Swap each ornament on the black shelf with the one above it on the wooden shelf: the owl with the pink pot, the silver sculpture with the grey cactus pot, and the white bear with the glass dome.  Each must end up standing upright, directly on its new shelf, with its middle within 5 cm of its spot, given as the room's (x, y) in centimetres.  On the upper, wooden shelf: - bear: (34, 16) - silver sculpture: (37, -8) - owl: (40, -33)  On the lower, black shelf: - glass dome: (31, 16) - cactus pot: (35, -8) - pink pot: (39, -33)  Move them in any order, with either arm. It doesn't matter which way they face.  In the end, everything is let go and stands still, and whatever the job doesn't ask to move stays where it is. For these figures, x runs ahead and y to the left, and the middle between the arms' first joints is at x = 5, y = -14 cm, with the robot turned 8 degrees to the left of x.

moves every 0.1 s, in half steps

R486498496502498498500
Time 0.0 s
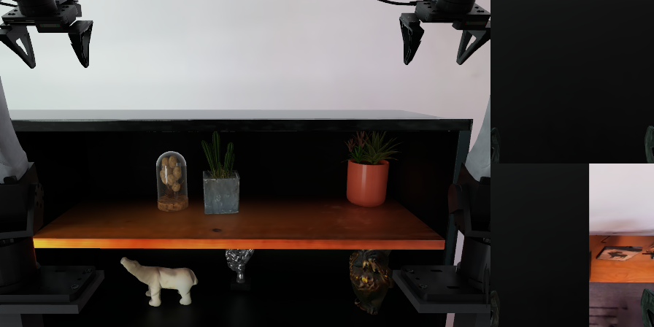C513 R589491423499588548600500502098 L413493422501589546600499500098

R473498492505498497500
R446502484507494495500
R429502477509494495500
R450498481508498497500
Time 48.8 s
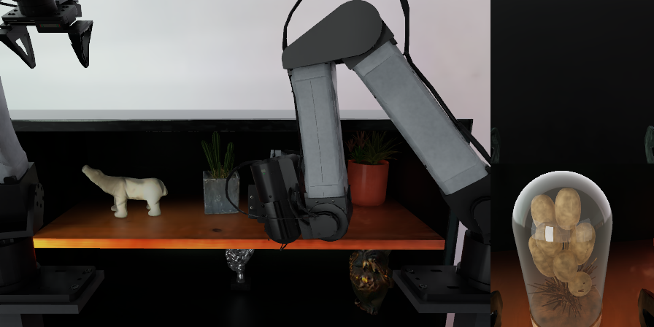C513 R522557423514507599599500486094 L413493422501589546600499500098

R496510540495502491500
R494508538497500493500
R496506538497502495500
R496508530497500493500
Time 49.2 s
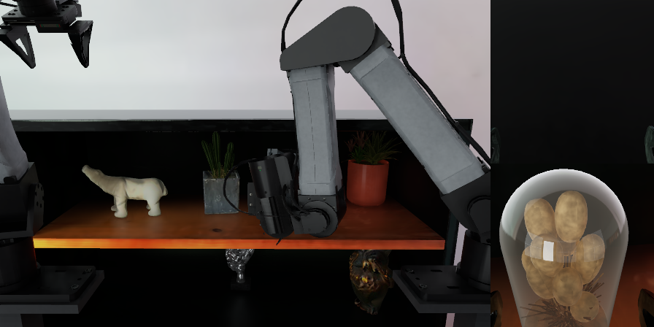C513 R522557429518508598598498482094 L413493422501589546600499500098

R494508527
R493508519497496495500
R494506515496496497500
R492502515498498498500
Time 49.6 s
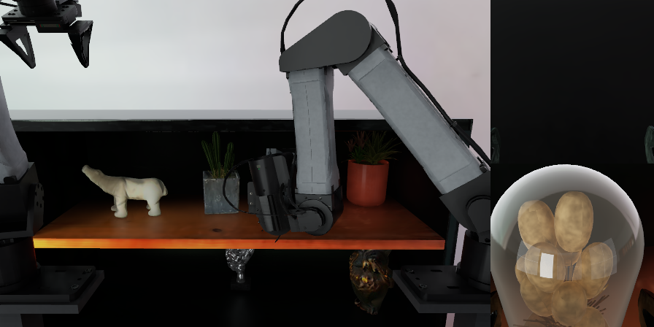C513 R523557432520508598598497481094 L413493422501589546600499500098

R492502513
R493502509
R493506505498496498460
R493506503498494498460
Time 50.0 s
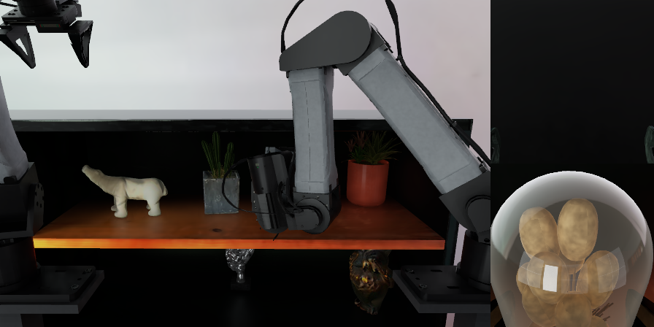C513 R522557433520508598598497480071 L413493422501589546600499500098

R493506503498494498460
R493504503498496498460
R493504503498496498460
R493504503498496498460
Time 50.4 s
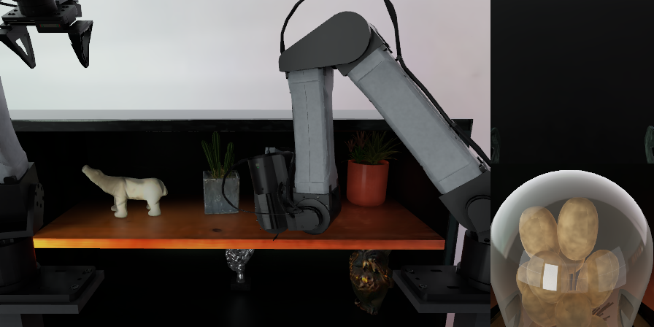C513 R522557433520507598598497480066 L413493422501589546600499500098

R494498499500494502490
R493490495501494504490
R492490497501494504490
R494492497
R496492499
R496492499
R496492499
R496492499
R494492499
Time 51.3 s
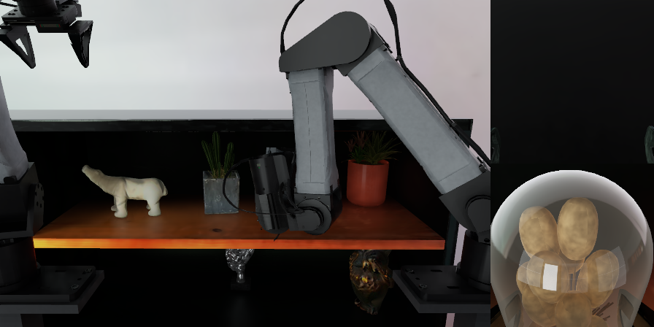C513 R523557432520507598598497480066 L413493422501589546600499500098

R494492501
R494492501
R494492501
R494492501
R494492501
R494492501
R494492501
R494492501
R494492501
R494492501
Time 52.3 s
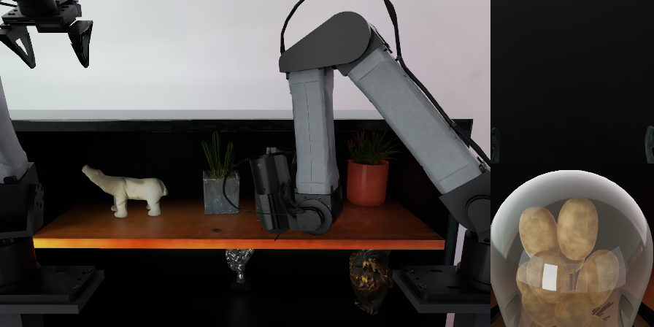C513 R523557432520507598598497481066 L413493422501589546600499500098

R496492501
R496492501
R496492501
R496492499
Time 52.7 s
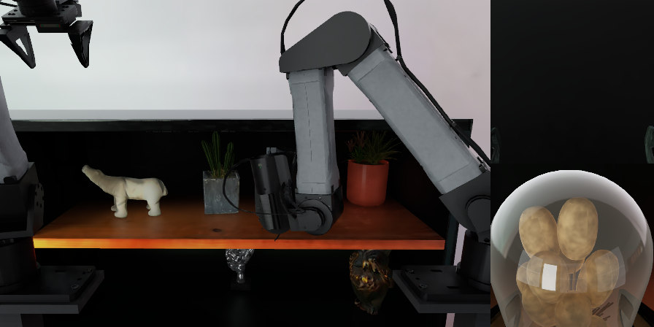C513 R522557432519508598598498482066 L413493422501589546600499500098

R498492500
R498492502
R498492502
R498492502
R491470491503500507490
R487448482507498509490
R477448464506494511490
R471460451505492509490
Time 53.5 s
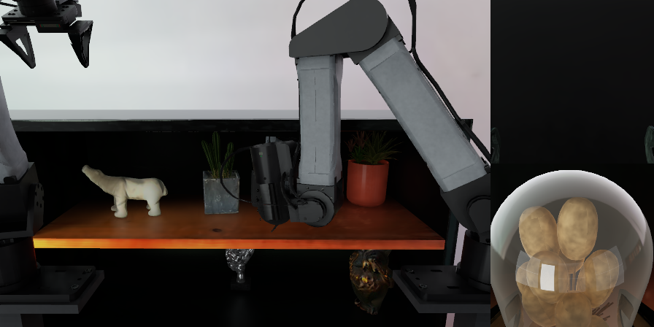C513 R519551429513506599599502486066 L413493422501589546600499500098

R465484438502488502490
R462496432500486500490
R456498431500486500490
R453496432502486502490
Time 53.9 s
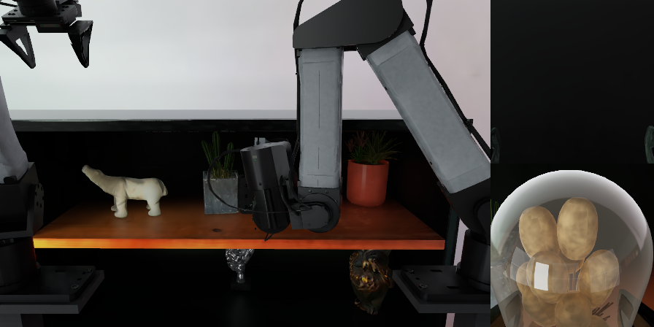C513 R510550418500506600600501499066 L413493422501589546600499500098

R449492436501486504490
R446492439501486504490
R461492460501492504490
R461500462502492502490
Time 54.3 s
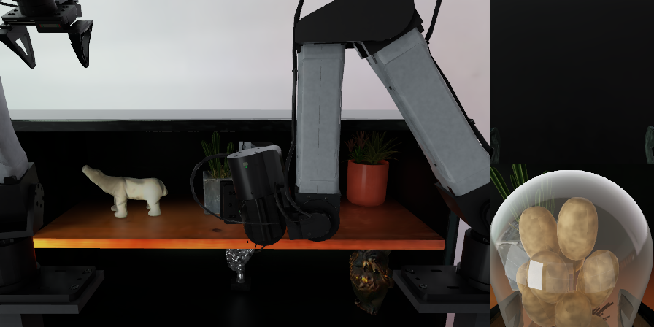C513 R501550409489506599599502511066 L413493422501589546600499500098

R458510457500492498490
R443510447500488498490
R436514438501484496490
R438516440501484494490
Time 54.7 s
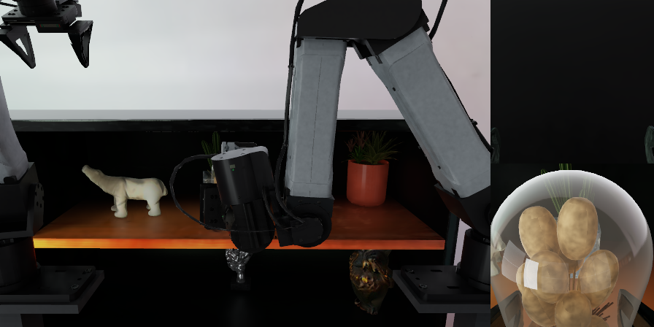C513 R491549400478506597598504522066 L413493422501589546600499500098

R439518445501486492490
R457516463501492492490
R455514463501492492490
R450516458501490490490
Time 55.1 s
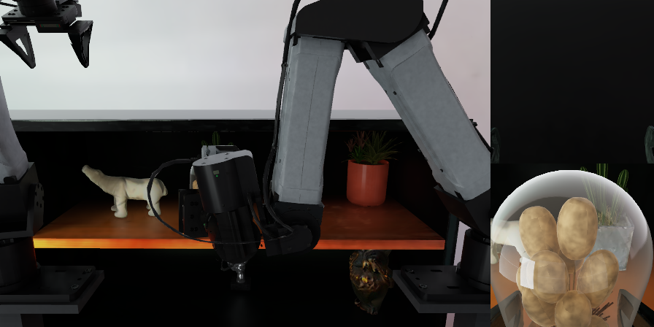C513 R483549393471506596596504529066 L413493422501589546600499500098

R457518463501492490490
R457528465503494492490
R458540470503496492490
R457566475503500496490
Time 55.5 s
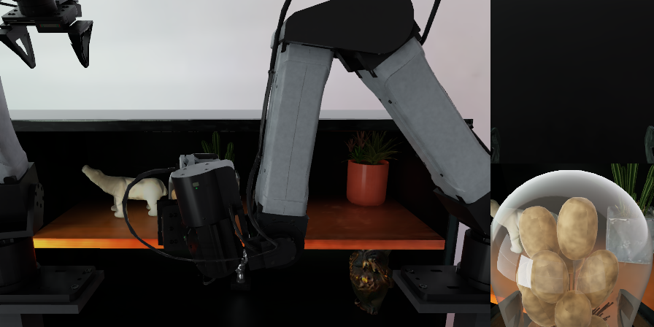C513 R476551388467506594594503533066 L413493422501589546600499500098

R461578478
R476568486
R485572494
R484572496499506504490
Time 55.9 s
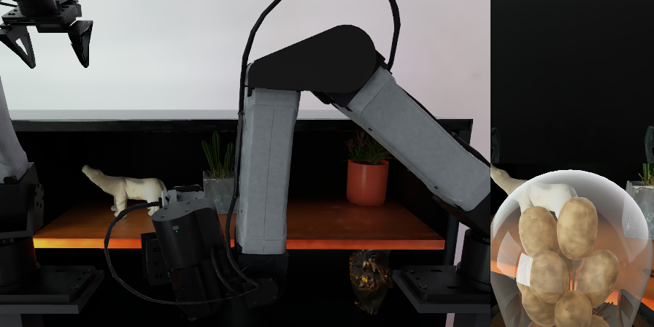C513 R470562386465506593594501535066 L413493422501589546600499500098

R484570496499506506490
R486580500499506504490
R488584502499506504490
R489578504499506504490
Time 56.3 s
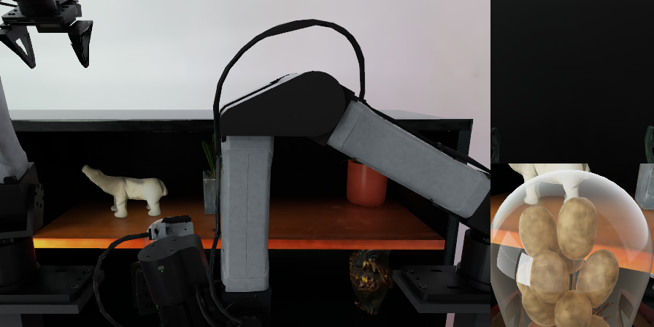C513 R466576385465507593594501535066 L413493422501589546600499500098

R490582511500506502490
R487584516499504504490
R487578516
R489582523
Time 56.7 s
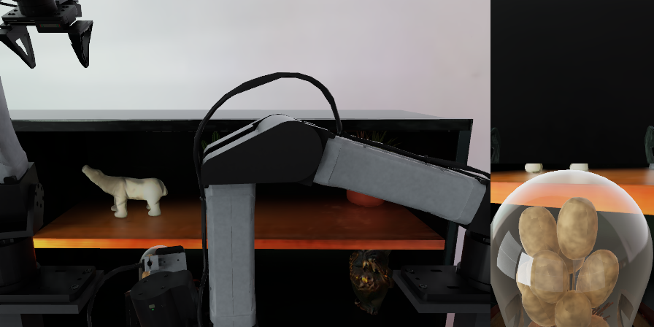C513 R463588386465507593594502535066 L413493422501589546600499500098

R486584526
R485570520
R482566528503502496490
R479562535503502494490
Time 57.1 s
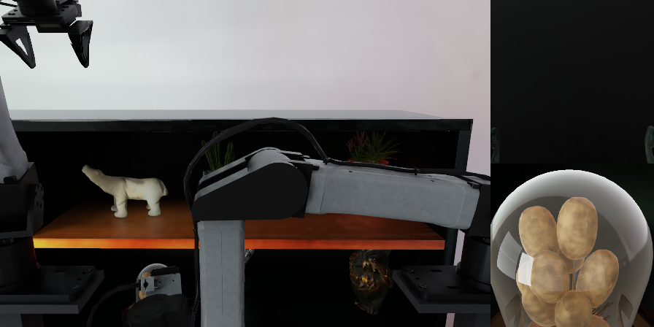C513 R459597390465506594594503534066 L413493422501589546600499500098

R464550553
R458538565503498492490
R455530570503496490490
R452530568501494490490
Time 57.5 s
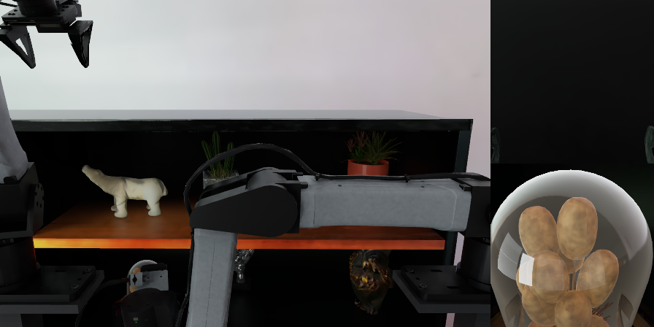C513 R451600401466504594594505534066 L413493422501589546600499500098

R450536565501490490490
R452542564502488488490
R454540568502486488490
R456536568502486488490
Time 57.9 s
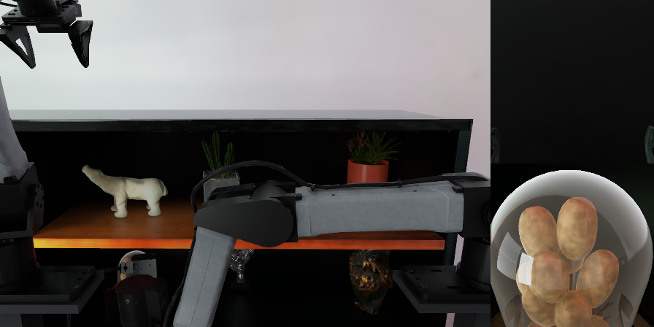C513 R443601412463503593593505537066 L413493422501589546600499500098

R457530570502484488490
R458524567501482490490
R469526544499484490490
R475534535499484490490
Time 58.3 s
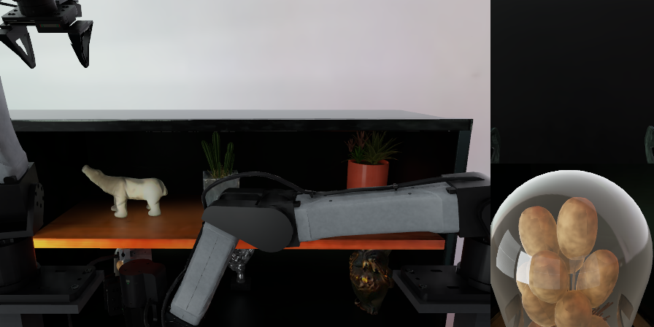C513 R437602423457504590590503543066 L413493422501589546600499500098

R479540529499486492490
R480532525501488496490
R491538519501492494490
R498546512499494492490
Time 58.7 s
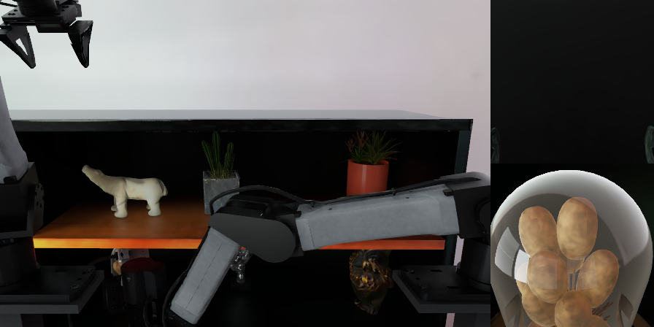C513 R434604427453504588588502547066 L413493422501589546600499500098

R501548506499496492490
R504544503499496492490
R508538501499498492490
R510532501499500492490
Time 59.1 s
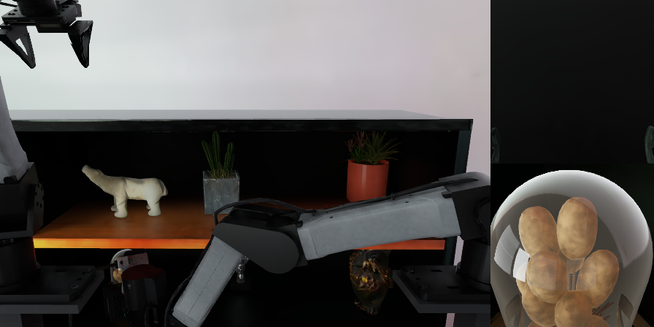C513 R433609428451507587587499549066 L413493422501589546600499500098

R512528502499500494490
R512530502499500494490
R512528502
R514526502
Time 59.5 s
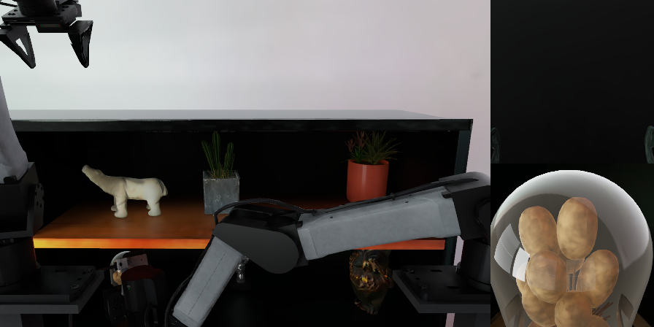C513 R433610427450509586587498550066 L413493422501589546600499500098

R514524502
R514520502
R514520502
R514520502
R514520502
R514522502
R514520502
R512518502
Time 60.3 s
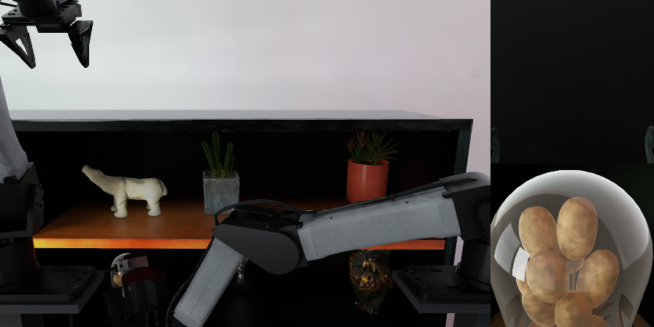C513 R433611427450509586586497550066 L413493422501589546600499500098

R510514501
R510514501
R510514501
R510514501
R510514501
R510514501
R508512501
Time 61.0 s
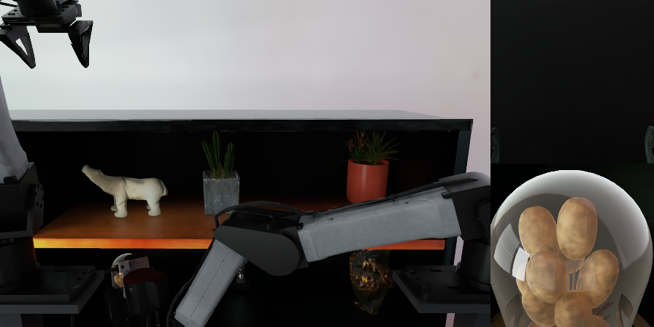C513 R434611427450508586586498550066 L413493422501589546600499500098

R506512501
R506512501
R506512501
R506512503
R506512501
R506512501
R506512501
R506512501
R502504502500502498490
R499494504500500500490
R499494504500500500533
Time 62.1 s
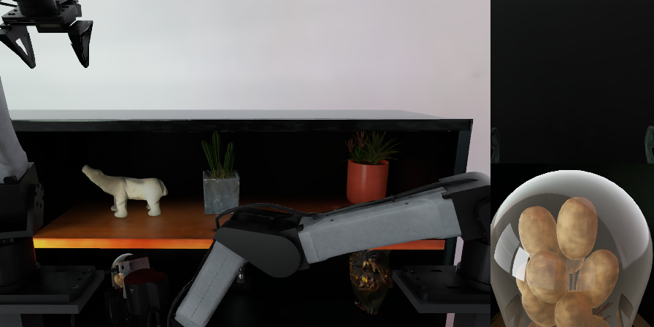C513 R434611427450507586586498550067 L413493422501589546600499500098

R500496502500500500533
R500496502500500500529
R498496500
R496496497
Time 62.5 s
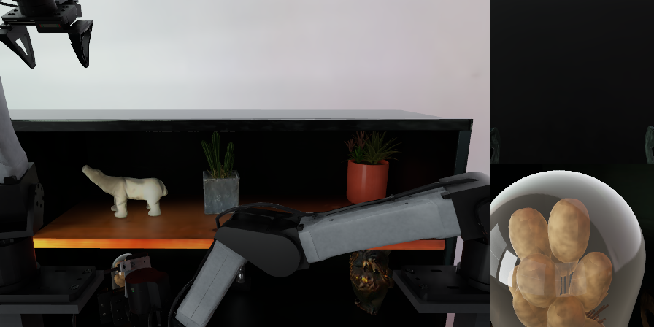C513 R434611428450507586587498550097 L413493422501589546600499500098

R497496495
R496496497
R497482477501502504500
R498470459501504506500
R513470437499508506500
R514450421499508510500
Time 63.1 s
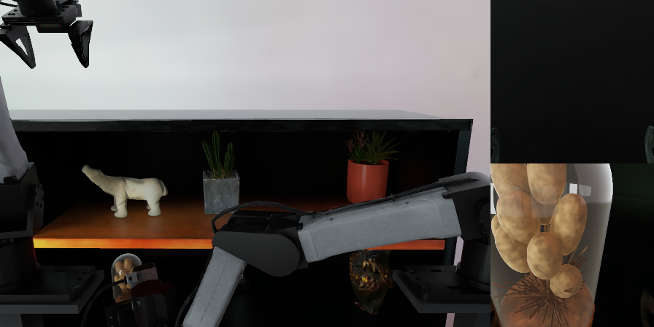C513 R439617425453510588588496548097 L413493422501589546600499500098

R498428429502508514500
R504420432502508516500
R517416438499512518500
R529414438497516518500
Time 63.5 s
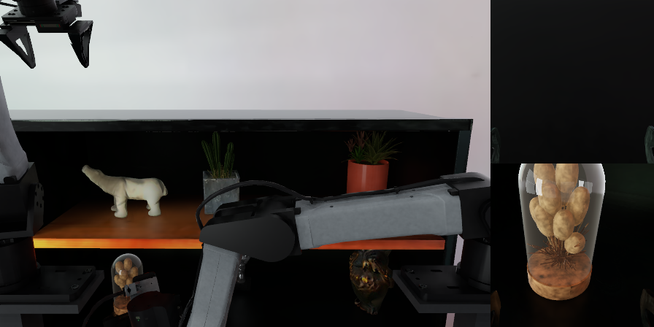C513 R445614412455512588588492546097 L413493422501589546600499500098

R509414455497514520500
R518400448497514522500
R539390439495516519500
R563378430494518513500
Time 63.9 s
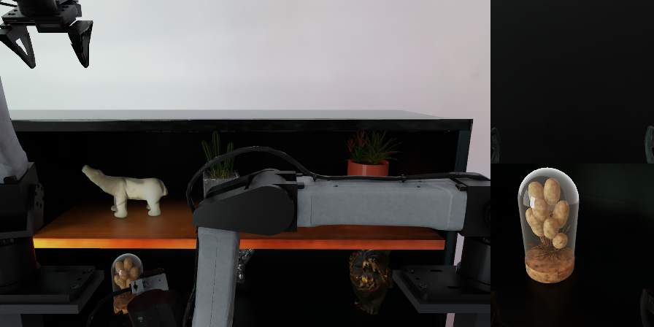C513 R453607403460514590591492542097 L413493422501589546600499500098

R564368425494516515500
R563362430494516515500
R568366437496516514500
R571366446499514508500
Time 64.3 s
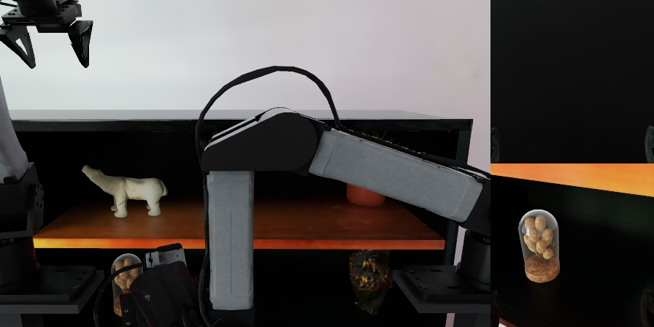C513 R464589391463515592592496538097 L413493422501589546600499500098

R574366450499512504500
R568358464502510500500
R562350475502510500500
R557348484505508497500
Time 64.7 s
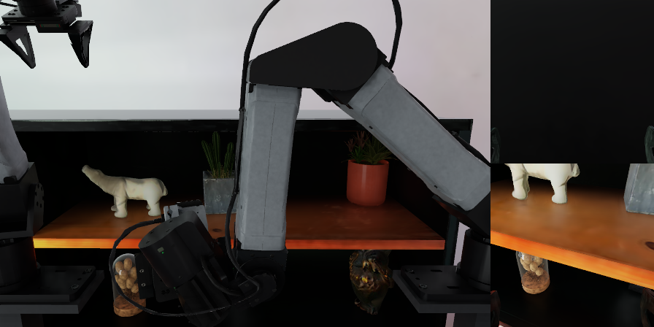C513 R472571386465516592593496536097 L413493422501589546600499500098

R560352491505506491500
R564358491508504487500
R566362494509502483500
R568364494509500481500
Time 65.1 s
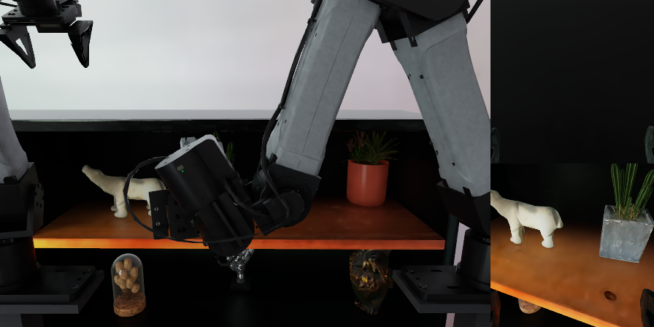C513 R480544385465514593593496535097 L413493422501589546600499500098

R570364494509500481500
R573370499509500479500
R577376501509500477500
R584384519509504477500
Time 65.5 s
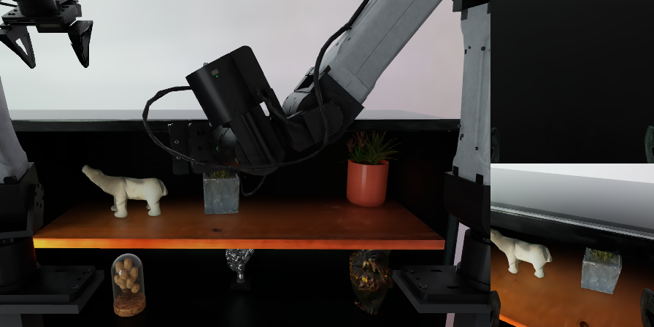C513 R488521385464513593593495536097 L413493422501589546600499500098

R588388531509508477500
R595400555505512479500
R597408571501514482500
R593416579496512485500
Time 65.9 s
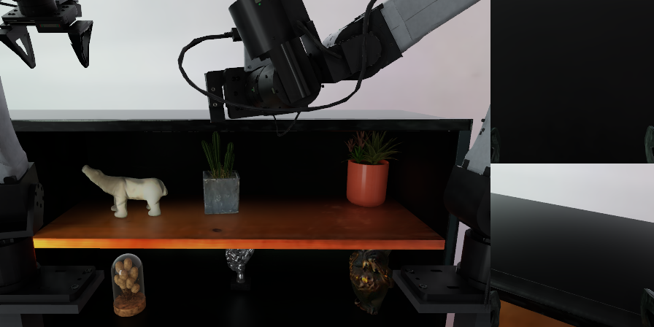C513 R501504395472512595595491529097 L413493422501589546600499500098

R588424576494508489500
R577440564493504491500
R567452552493502493500
R558456543493498495500
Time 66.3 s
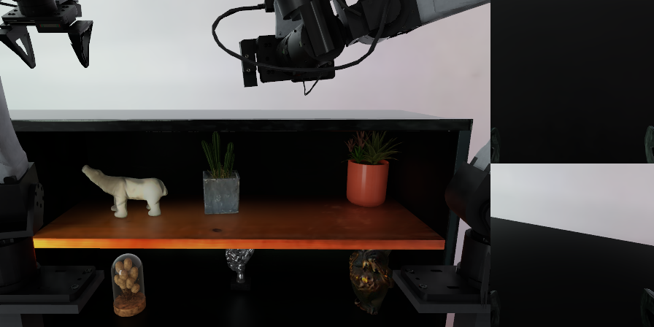C513 R514495407480515597597491522097 L413493422501589546600499500098

R557454541492498497500
R561450539492498501500
R559448537493498503500
R561450537493498503500
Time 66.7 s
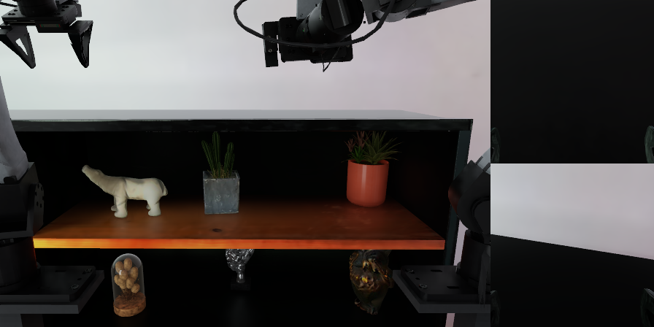C513 R524487416484518597598493517097 L413493422501589546600499500098

R559454537493498503500
R556458535493498503500
R554456532493496505500
R550456528495494505500
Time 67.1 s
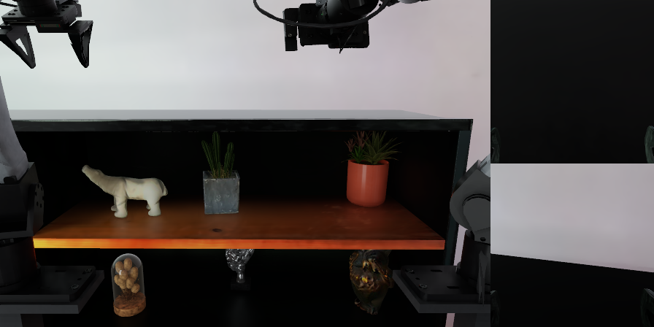C513 R534482426489521597599495512097 L413493422501589546600499500098

R547458521495494505500
R529468506497492504500
R522472499497492504500
R520476499497492504500
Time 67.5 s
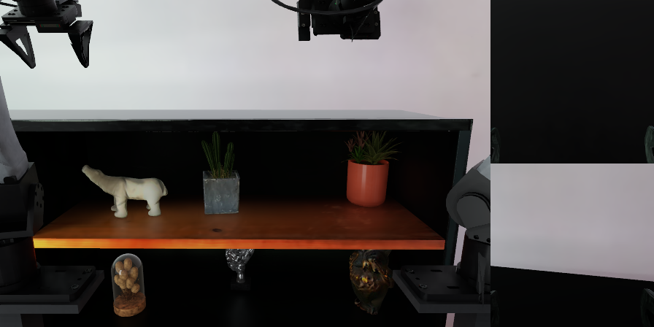C513 R539478430490523597599497511097 L413493422501589546600499500098

R524472502499494504500
R522474501501496504500
R515478496501494504500
R509482491499494504500
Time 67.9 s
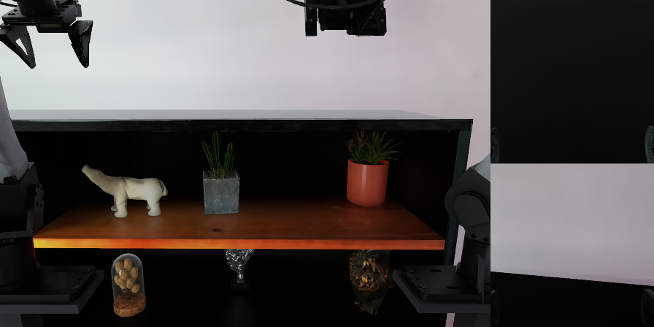C513 R542476433489524597599498511097 L413493422501589546600499500098

R513476496501496504500
R516468500503498507500
R514472498503498505500
R507480493
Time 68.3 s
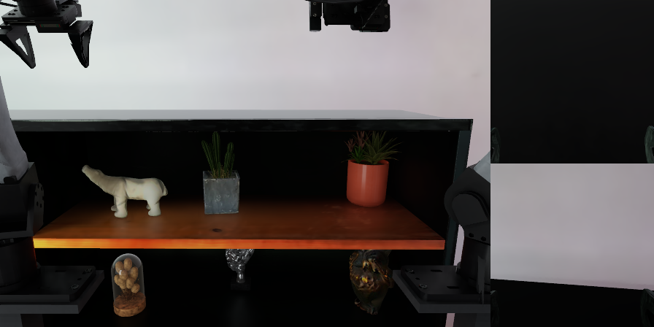C513 R544474434490523597599500510097 L413493422501589546600499500098

R502486488502494502500
R502486486
R502486486
R502486486
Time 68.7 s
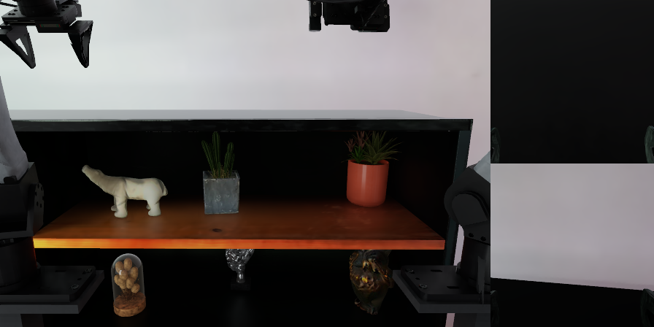C513 R544474434489523597599500512097 L413493422501589546600499500098

R502486486
R504486486
R504486486
R504486486
R504486486
R504486486
R504484486
R504484486
R504484486
R506484489
R506484489
R504484486
R506484489
R506484489
R506484489
R506484489
R506484489
R506484489
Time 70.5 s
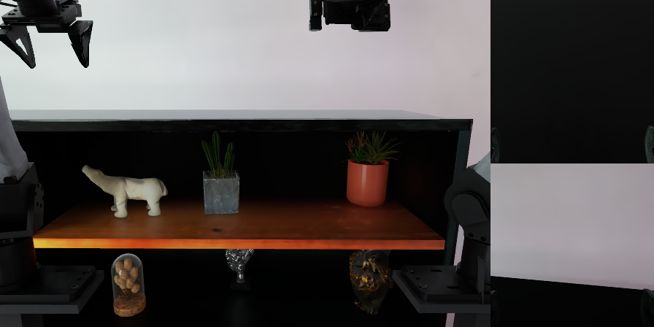C513 R544474434488523596599500512097 L413493422501589546600499500098

R503488490
R501494496
hold
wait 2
L514502488498500502500
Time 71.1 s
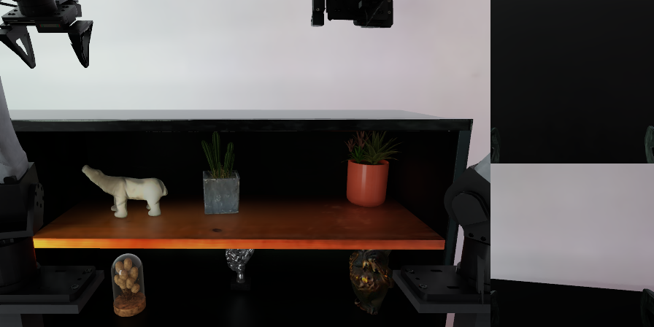C513 R545472433488522597599501512097 L413493422501589546600499499098

L528504478
L552512465495502503500
L563518455493500505500
L546514462493496505500
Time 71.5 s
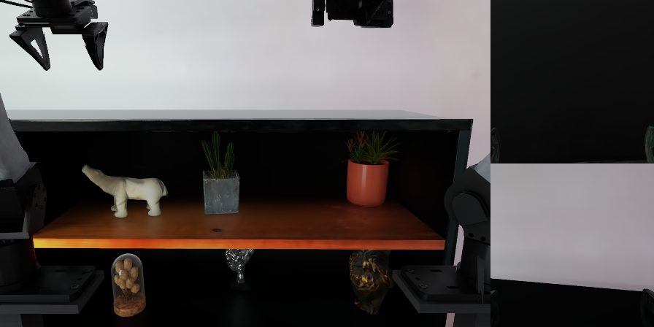C513 R545472433488522597599501512097 L423494418503590544600500493098

L542518464493494505500
L544522462493494505500
L548524461493496507500
L553522457495496505500
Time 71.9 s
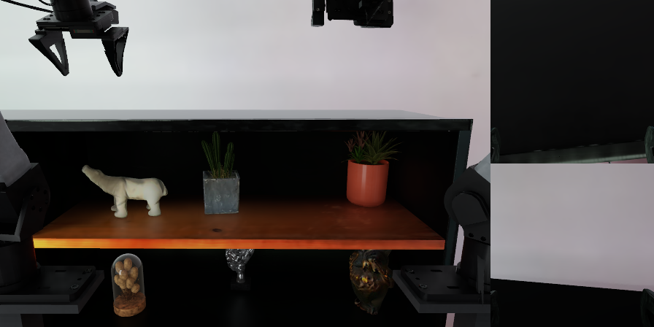C513 R545472433488522597599501512097 L433497412503591542599502489098

L549524457497494508500
L540524461497494508500
L540524459499494508500
L542524460501494508500
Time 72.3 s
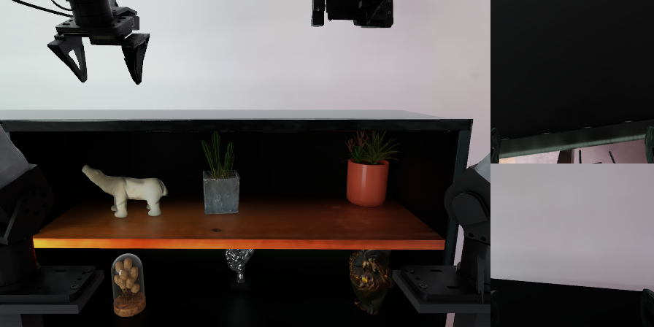C513 R545472433488522597599501512097 L444500406503591540599504484098

L536522465501494506500
L538522465503494507500
L539524467505492507500
L535522469505494507500
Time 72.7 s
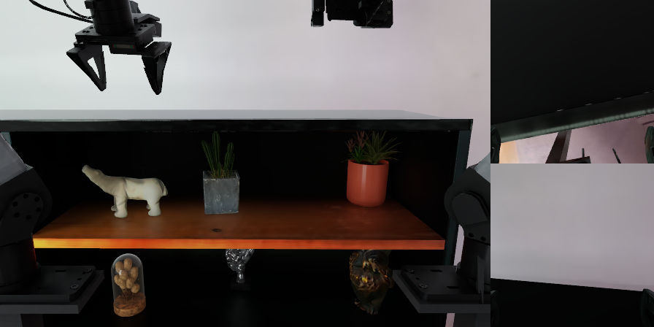C513 R545472433488522597599501512097 L454504399504591540597506478098

L538526473505492505500
L542530478507490505500
L550536477509492507500
L556538474511492506500
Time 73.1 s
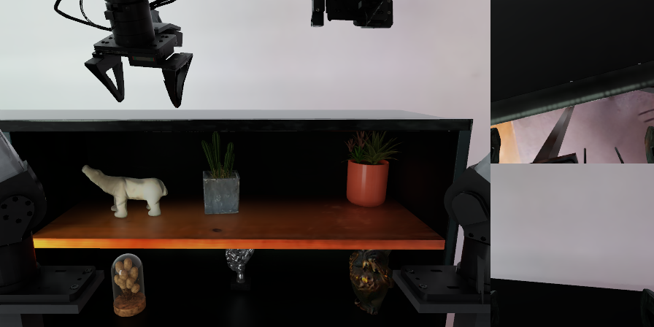C513 R545472433488522597599501512097 L463509393503591541597508475098

L554534474516490502500
L548530477516490500500
L547536483520490499500
L550542489522490499500
